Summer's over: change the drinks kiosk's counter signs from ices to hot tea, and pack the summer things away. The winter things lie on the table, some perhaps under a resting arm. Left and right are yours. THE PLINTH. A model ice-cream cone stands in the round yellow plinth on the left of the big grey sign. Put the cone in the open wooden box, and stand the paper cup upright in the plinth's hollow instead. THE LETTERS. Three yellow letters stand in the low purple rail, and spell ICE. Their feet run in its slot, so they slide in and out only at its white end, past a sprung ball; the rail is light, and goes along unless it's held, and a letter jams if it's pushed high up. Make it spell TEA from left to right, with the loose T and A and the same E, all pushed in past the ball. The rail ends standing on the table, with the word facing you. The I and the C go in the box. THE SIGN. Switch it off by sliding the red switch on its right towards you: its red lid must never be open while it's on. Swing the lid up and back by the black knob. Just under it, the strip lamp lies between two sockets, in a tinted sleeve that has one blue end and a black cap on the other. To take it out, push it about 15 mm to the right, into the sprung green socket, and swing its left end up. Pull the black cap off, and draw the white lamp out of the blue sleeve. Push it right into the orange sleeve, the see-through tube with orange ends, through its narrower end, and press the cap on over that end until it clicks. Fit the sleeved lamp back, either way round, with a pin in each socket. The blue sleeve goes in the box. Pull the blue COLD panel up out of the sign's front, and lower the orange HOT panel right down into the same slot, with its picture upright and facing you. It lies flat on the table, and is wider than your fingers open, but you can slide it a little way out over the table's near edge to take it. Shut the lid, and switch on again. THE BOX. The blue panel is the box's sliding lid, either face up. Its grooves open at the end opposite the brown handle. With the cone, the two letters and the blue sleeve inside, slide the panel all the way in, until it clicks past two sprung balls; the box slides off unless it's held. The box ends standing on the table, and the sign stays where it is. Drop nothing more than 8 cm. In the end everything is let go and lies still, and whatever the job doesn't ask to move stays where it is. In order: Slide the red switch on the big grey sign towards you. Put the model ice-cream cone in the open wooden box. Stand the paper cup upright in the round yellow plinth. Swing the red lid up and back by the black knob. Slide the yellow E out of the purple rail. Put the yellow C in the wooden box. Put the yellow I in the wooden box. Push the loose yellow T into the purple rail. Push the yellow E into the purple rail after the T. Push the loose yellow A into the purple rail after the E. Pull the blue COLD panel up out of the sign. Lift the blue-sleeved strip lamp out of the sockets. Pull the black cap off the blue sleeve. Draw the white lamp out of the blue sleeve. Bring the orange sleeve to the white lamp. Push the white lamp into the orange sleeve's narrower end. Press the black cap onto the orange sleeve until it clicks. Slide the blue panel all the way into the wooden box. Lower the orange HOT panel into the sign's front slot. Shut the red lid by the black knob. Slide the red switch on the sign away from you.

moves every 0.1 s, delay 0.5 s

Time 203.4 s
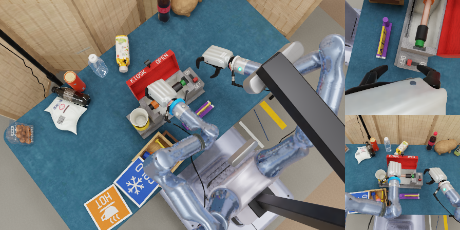C577 R535767356473592471421496561059e619676338 L486768331488598517442479578027e490703259

R494509487504491501510 L483504476501502501494
R493512483504489500506 L476506470501502501500
R496508489502493500500 L484504481
R496508489502493500509 L486506480499501500495
R495510487503491501509 L486508475500502499495
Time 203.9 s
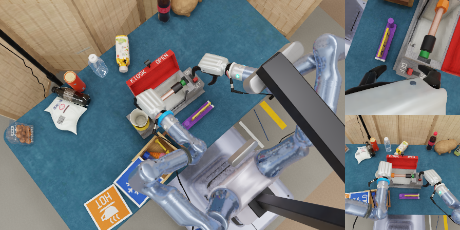C577 R531771349476593473413491549066e618682341 L476766321487596523445473579022e481701250

R495512483504489500507 L480511468e483504469
R497509489502493500505 L488508479
R496508489502493500510 L490509480499501499500
R495510487503491500509 L489512475499502499500
R495512483504489500506 L484515467498501499500
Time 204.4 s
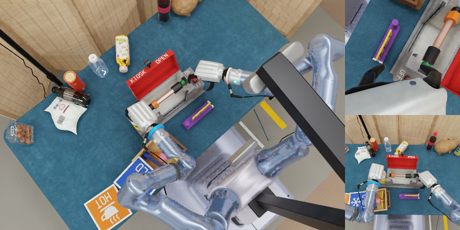C577 R528775343478594475407488534074e618687343 L468768310487596525447472580014e473701240

R498509489502493500500 L491510479
R497508489502493500509 L492510478498501499495
R496509487503491500508 L493513473498502498495
R495511483504489500505 L489516466496501498500
R497508488503492500500 L493511478497501499505
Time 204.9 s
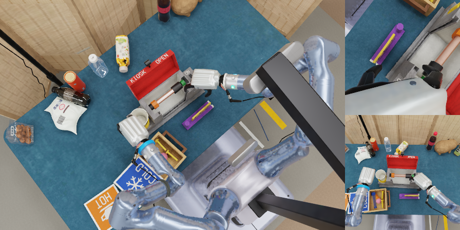C577 R526779336482596478403486518082e616693345 L460773296488596525448472581013e467701227

R497507488502492500507 L494511478
R496509487503491500507 L494513473498501498500
R495510484504489500505 L491516465496501498500
R496507488502492500500 L494510477
R497507489503492500505 L495511477497501499500
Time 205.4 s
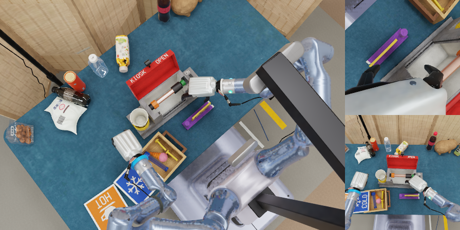C577 R524783330484597480401484503089e615697345 L455779283491597522449476583003e464701215

R496509487504491499500 L495512473498501498500
R496510483503489499500 L492515464496500498500
R497506488502492500500 L496511476497500499500
R498507490503492500500 L497510476497501499500
R497508487503490500500 L498511471497501498500
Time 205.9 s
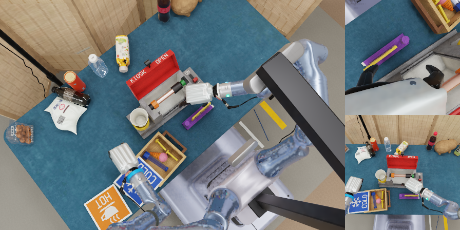C577 R522786324486598483402484488095e612700346 L452784271493598519450480584003e464700205

R496509484504489500500 L495514463496500498500
R497506489503492500500 L497509477497501499500
R498505490502492499500 L497509476497501499500
R498507488503490499500 L498510471497501498500
R496508485504489500500 L496513461495500498500
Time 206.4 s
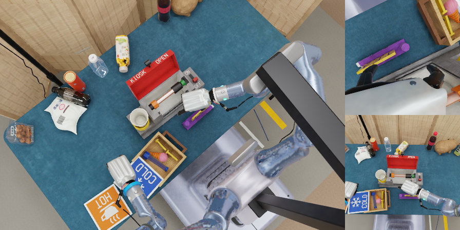C577 R520790318489598485405485472096e607702346 L450789257497599516450485585003e464698197

R498506490503492500500 L498508475
R498505490502492500500 L498507475497501499500
R498506488503490500500 L499508470498501498500
R498507486503489500500 L497510463496500499500
R499505490502492500500 L499507475497500500500
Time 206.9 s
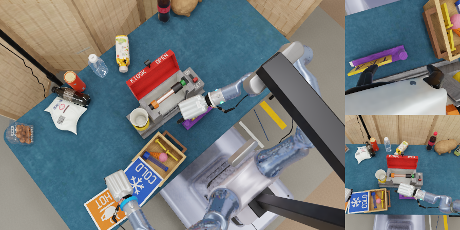C577 R519793312492599489411488456096e601702345 L449794243500599511450491586003e466697190

R499504493502494500500 L499504481498501500500
R499504493502494500500 L499504481
R499503493501494500500 L498504481498500499500
R500503494501495500500 L499504485
R500503496501496500500 L499503488
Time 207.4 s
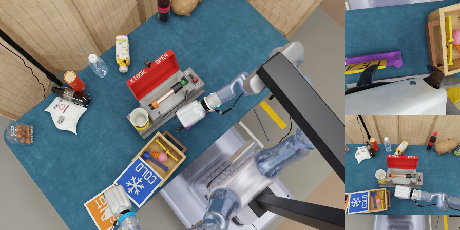C577 R518796306494599492419490443096e594703343 L448798228503600506451496587003e468697184

R500502496501497500500 L500503490499500500500
R500502497501497500500 L501503492
R500502497 L500503493499500499500
R500502497501497500500 L500503492
R500502497501497500500 L500502493
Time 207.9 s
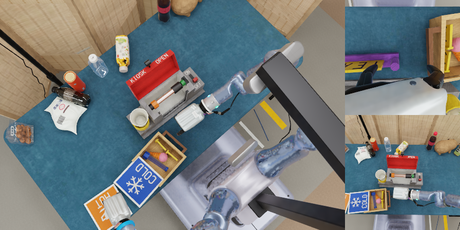C577 R517797304494600494424492435096e590703342 L448800220504600504451498587003e469697182

R500502497 L500502494
R501501498 L500501498
L500501499
hold
hold
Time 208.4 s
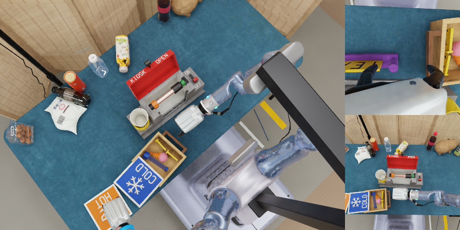C577 R517798302495600495427493432096e589703341 L448800216505600503452499587003e470697180

hold
hold
hold
hold
R502511502 L501509501
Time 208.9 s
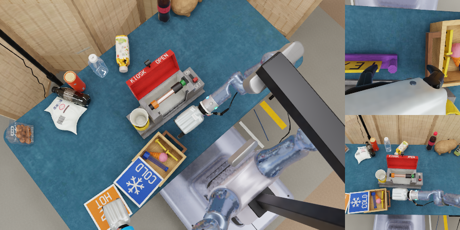C577 R517798302495600495428493431096e588704341 L448800215504600503452499587003e470698180

R504522504 L502517503499501500500
R505527503 L504520505
R503525500 L503519505
R501523499 L503518504
R501523499 L503516504
R498514495 L503515504
R495507491 L503515504
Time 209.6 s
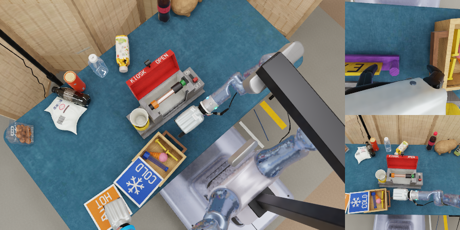C577 R518803303495600496428493431096e588708341 L448805216504600502452500588003e469701180

R495502494 L507509508
R497500498 L511503513
L516500519
L519499524
L521499526
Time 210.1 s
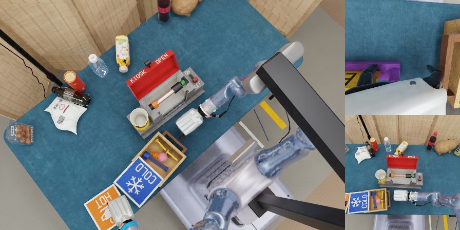C577 R518813302495600496428493431096e587717339 L450813217505600502452500588003e469710180

L521499526
L521499526
L522499526
L522499526
L521500525
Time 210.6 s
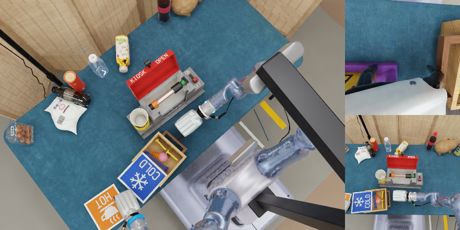C577 R517813301495600495428493431096e586718339 L456815224504600501452501588003e468713182

L521500525
L523500525
L519500520
L512500513
L508500509
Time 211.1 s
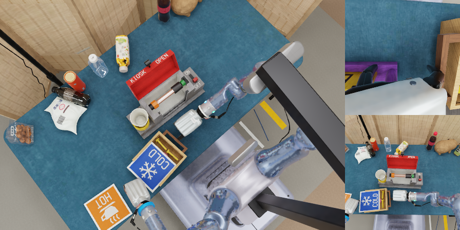C577 R517813302495600496428493431096e586718339 L466815236503600502452500588003e467719186

L510500510
L507500506
L506501506
L500498498
L493496490e499483489
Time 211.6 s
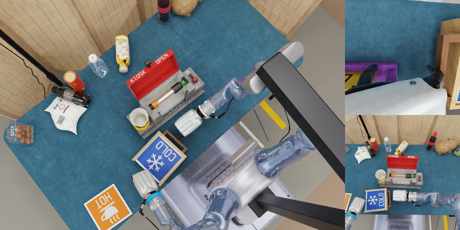C577 R517813302495600496428493431096e586718339 L473815244504600502452500588002e468725189

L488486485e498472486
L486480485
L490480490
L493484492
L495486494
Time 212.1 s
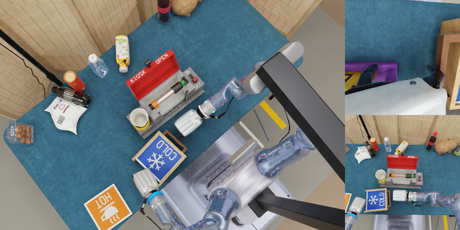C577 R517813302495600495428493431096e586718339 L474814245505600503452500587002e468724190

L496488496
L496490497
L497492498
L497492498
L498493498
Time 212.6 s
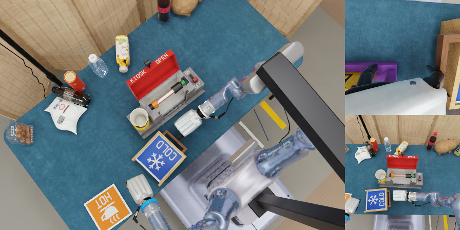C577 R517813301495600495428493431096e586718339 L469806238505600502452500588002e467713185

L498493498
L498493498
L498495499
L500498501
hold
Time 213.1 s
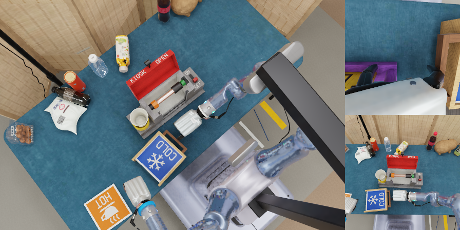C577 R517813301495600495428493431097e586718339 L467802237505600502452500588002e467707184

hold
hold
hold
hold
hold
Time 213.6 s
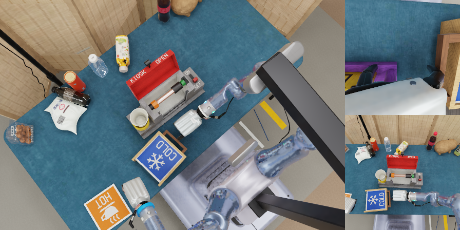C577 R517813301495600495428493431097e586717339 L466800236505600502452500588002e467704184

hold
R502485502 L488503497499500500523
R503470504 L477507494498499500523
R501469507 L474507492498498501512
R503474515500507500493 L473507492498498501528
R506475521499514500493 L468508491498498501527
R505484518499511499500 L476504493498499501514
R507487520498512499489 L477504493498499501529
R509484526498516500490 L470506492498499500528
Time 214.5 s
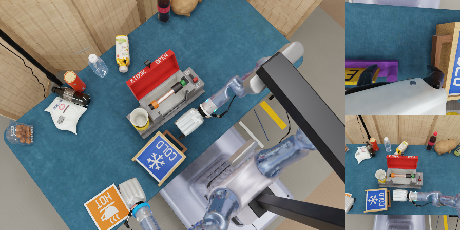C577 R518806301495600495428492431097e588711341 L461802235505600501451502587016e467702185

R508489521499513499500 L476504493498499501514
R509489521499513498490 L477503493498499501516
R511486525498516499489 L472505491498498500515
R509490523499513499500 L475503492498499501509
R511491522499513499491 L477502493498500500510
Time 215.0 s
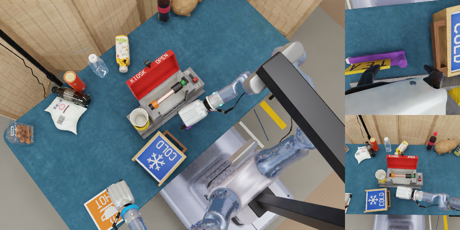C577 R521795310493600494417491446086e597702344 L449805231506600499448504585057e467699187

R513487527498516499490 L472503492497499500510
R511491523498514498500 L476502492497499501507
R511492523499513498490 L477502491497499500500
R514490527499516498490 L472504489497498500500
R511492524499513499500 L477502491497499501500
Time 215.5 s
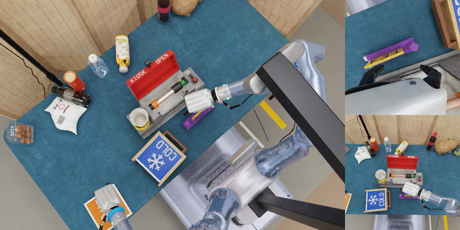C577 R525789320493600494406491466070e609697345 L436807227506600496446507584075e466699189

R511492523499514499490 L493502497
R513492528499517499489
R511495523499513499500
R512496523500513498494
R514495528500517498493
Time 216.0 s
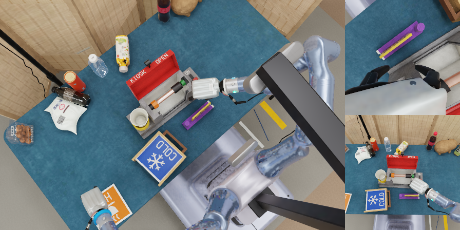C577 R531784333493600494401493491052e617691344 L423808223506599492443510582080e466699191

R510496522499513499500
R509497521500513498500
R511497527500516497500
R512497532500520498500
R512499530501519498500
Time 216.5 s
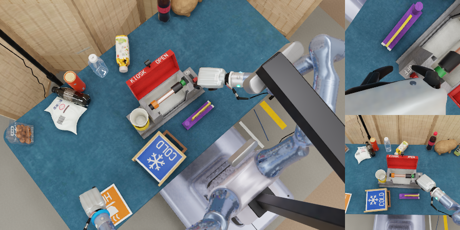C577 R536780344494600495401495515035e619686343 L422809223506599491444511582080e466699191

R507501517500512498500
R505502514500511498500
R505502516501512498500
R505502516501511498500
R503502510501507499500
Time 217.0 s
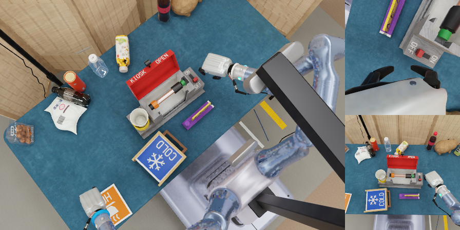C577 R541778358495600496410497543033e616682341 L422809223506599491444511582080e466699191

R502502509501507499500
R503503509501507499500
R502503508501506499500
R502503508500506499500
R501502508500506499500
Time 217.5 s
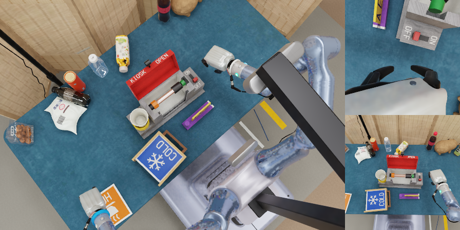C577 R544779365497600498420499560033e610682341 L422809223506599491444511582080e466699191

R501501508501505499500
R500501505501504499500
R500501503
hold
hold
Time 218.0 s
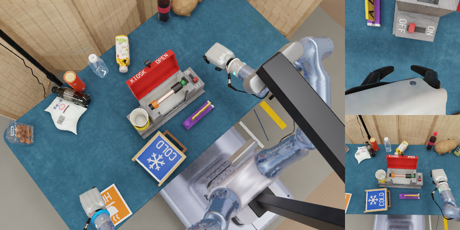C577 R545780369499600499427500568033e606683341 L422809223506599491444511582080e466699191

hold
L500514499
L501529498
L503528498
L501518500
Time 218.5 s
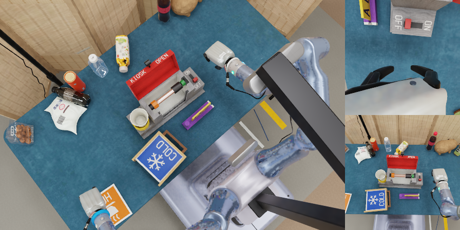C577 R545780371500600500430500572033e604683341 L422809223506599491444511582080e466700191

L498508501
L500505500
L503501495
L507500490
L511500485
L511499483
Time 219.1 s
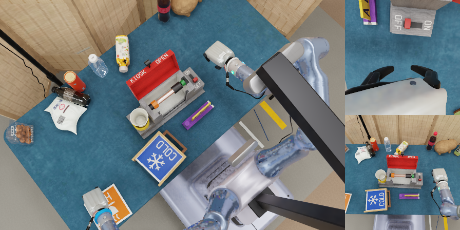C577 R545780371500600500430500572033e603683341 L422819222506599490444512582080e465708191

L510501482
L510503483
L511504483
L512505483
L513504482
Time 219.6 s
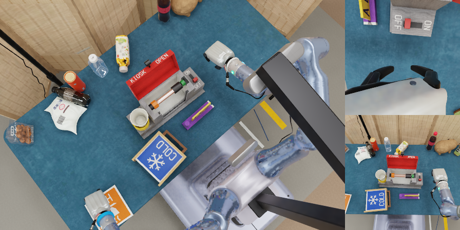C577 R545780371500600500430500572033e603683341 L425819219506599491444511582081e466709189

L514504481
L512503484
L509503487
L504490494
L501476499
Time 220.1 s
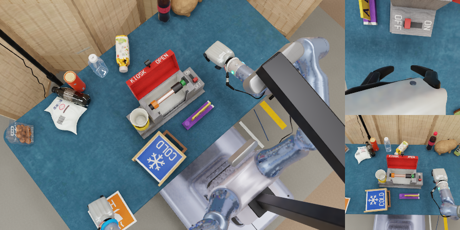C577 R545780371500600500430500572033e603683341 L429819212505600492444509582081e467710184

L496467503
L496466502
L499481499
L499495499
L501503499
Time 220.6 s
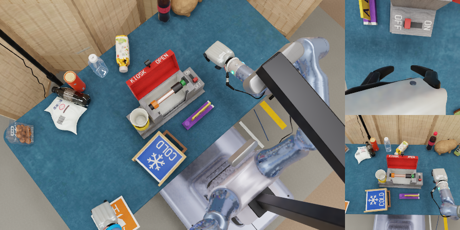C577 R545780371500600500430500572033e603683341 L433817208507599491444511582082e468707182

L500504499
L500500500
L500500500
hold
hold
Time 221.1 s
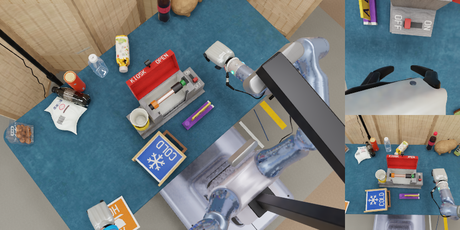C577 R545780371500600500430500572033e603683341 L432807209506599491444511582082e468697183

hold
hold
hold
hold
hold
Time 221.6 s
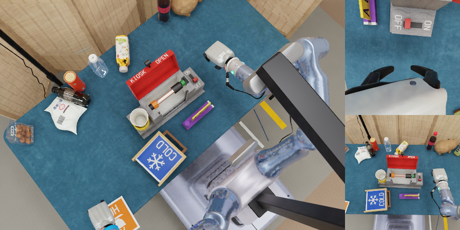C577 R545780371500600500430500572033e603683341 L432808209507599491444511582082e468698183

L500501495497507504496
L501503491493513508500
L503504488492515509500
L503504489493515509500
L503504488493514509493
L504505488493514509494
L503504489492515510494
L503504489492515510500
L504503490493514509494
L504503489493514509500
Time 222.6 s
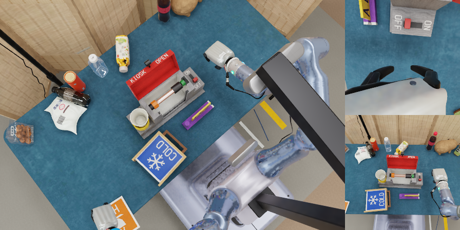C577 R545780371500600500430500572033e603683341 L432809204488597480462514591081e468701182

L504503490493515509494
L505503490492515509500
L505502490492515509494
L505501490493514509500
L505501490493514509494
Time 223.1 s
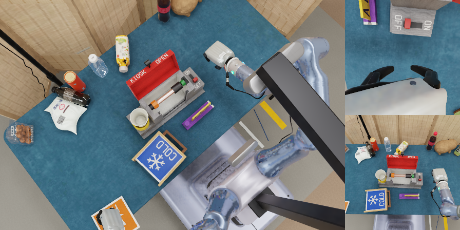C577 R545780371500600500430500572033e603683341 L432811199463589473484523596070e469705179

L506501490493515509500
L506500490493515509494
L506500490493514509500
L506499491493515509494
L506499491493515509500
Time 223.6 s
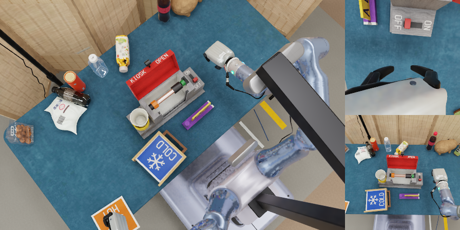C577 R545780371500600500430500572033e603683341 L434811194441576474504535594058e470708177

L507498491493515509494
L508498491493514509500
L507497491493515509494
L507497491493515509500
L508497491493515509495
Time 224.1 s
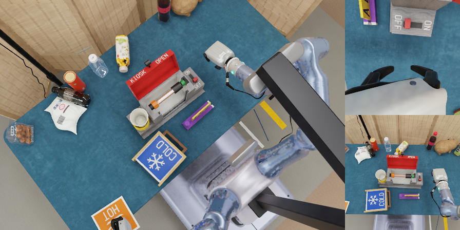C577 R545780371500600500430500572033e603683341 L436811190422560484522549584047e472711174

L509497492493514509500
L508497492493515509500
L507497491493515509500
L507498492493515509500
L509498493493514509500
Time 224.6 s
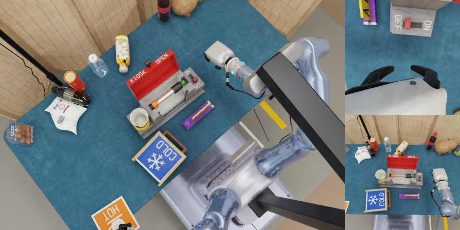C577 R545780371500600500430500572033e603683341 L439809186410543501532565569036e473712172

L509499493493514509500
L508500492493514509500
L507501493493515509500
L508503494493515509500
L508504494493515509500
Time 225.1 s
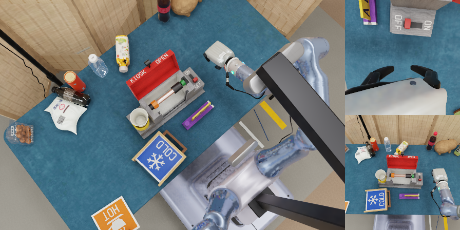C577 R545780371500600500430500572033e603683341 L442807183407528523536579550033e475712170

L508506494493514509500
L508508495492514509500
L508509496493514509500
L506511498493515510500
L506514498493515510500
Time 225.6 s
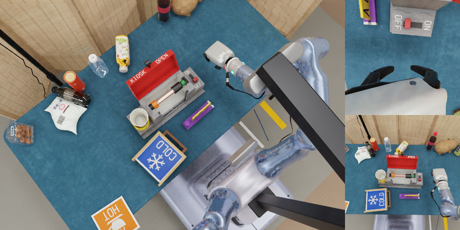C577 R545780371500600500430500572033e603683341 L446807180412515546531590531033e476713168

L505517499493513509500
L504517499494511508500
L503513499496508505500
L502510499497506504500
L502509500497505504500
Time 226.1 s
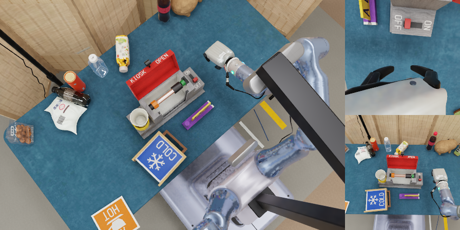C577 R545780371500600500430500572033e603683341 L449811179427507568519597511033e478716167

L501509500497504503500
L501508500497504503500
L501507500498504503500e504502497
L500507500498504503500
L501506499498503502500
